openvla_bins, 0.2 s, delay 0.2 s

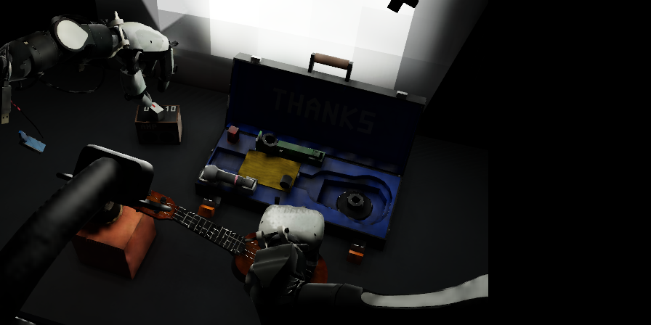R 42 164 963, -57 28 78, 41 -72 56, 80, tips -45 -125 68, -45 -18 75, -30 -74 2, -42 -74 -12, -52 -71 -29. L -171 -130 1157, 28 78 56, 51 -61 60, 30, tips 10 -98 78, 11 -41 79, 18 -73 14, 36 -72 5, 55 -70 -2. Camera 938, 0 -64 -77

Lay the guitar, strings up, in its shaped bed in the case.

139 117 134 129 132 126 143 128 128 128 128 128 128 128 128 128 128 128 128 128 128 128 128 128 128 128 128 128 94 128 128 128 128 128 128 128 128 128 128 128 128 128 128 128
